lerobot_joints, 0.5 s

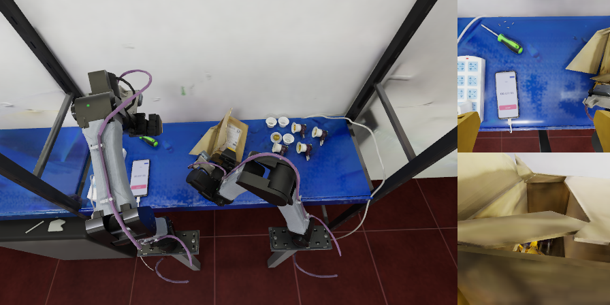R joints 64 116 48 23 77 -23, 304 22 72, 94 -29 -15, 2 -41 91, 84. L joints 14 78 98 -84 7 12, 276 276 303, 46 -1 -89, 0 -100 1, 93. Camera -169 11 890, 51 0 -86, -3 -100 -2
{"right_j1.pos": 64.1, "right_j2.pos": 115.6, "right_j3.pos": 48.0, "right_j4.pos": 23.1, "right_j5.pos": 77.4, "right_j6.pos": -23.1, "right_grip.pos": 90, "left_j1.pos": 13.6, "left_j2.pos": 77.5, "left_j3.pos": 98.0, "left_j4.pos": -83.6, "left_j5.pos": 7.0, "left_j6.pos": 11.7, "left_grip.pos": 100}

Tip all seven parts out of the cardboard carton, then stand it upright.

{"right_j1.pos": 64.2, "right_j2.pos": 114.5, "right_j3.pos": 46.8, "right_j4.pos": 26.2, "right_j5.pos": 83.2, "right_j6.pos": -51.2, "right_grip.pos": 84, "left_j1.pos": 13.6, "left_j2.pos": 77.5, "left_j3.pos": 98.0, "left_j4.pos": -83.6, "left_j5.pos": 7.0, "left_j6.pos": 11.7, "left_grip.pos": 100}
